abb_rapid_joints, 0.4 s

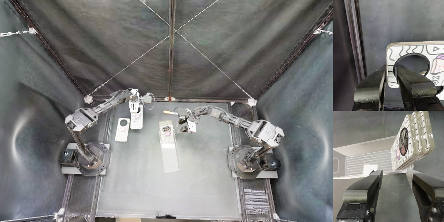R joints -39 4 24 54 49 -71, 163 -55 159, -24 67 -70, 97 10 -24, 38. L joints 53 12 15 2 51 50, 347 219 91, 17 -8 -98, -99 -4 -17, 11. Camera -228 10 1255, 42 1 -91, 2 -100 0
T_ROB_R: MoveAbsJ [-39.0,3.7,24.0,53.9,49.0,-71.3], vmax, fine, tool0;
T_ROB_R: g_MoveTo 38.5;
T_ROB_L: MoveAbsJ [53.2,12.5,15.5,2.4,50.7,49.6], vmax, fine, tool0;
T_ROB_L: g_MoveTo 11.2;

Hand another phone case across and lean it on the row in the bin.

T_ROB_R: MoveAbsJ [-37.2,5.1,15.5,49.6,50.8,-52.8], vmax, fine, tool0;
T_ROB_R: g_MoveTo 41.2;
T_ROB_L: MoveAbsJ [46.0,-2.2,26.6,8.8,41.8,44.7], vmax, fine, tool0;
T_ROB_L: g_MoveTo 0.0;
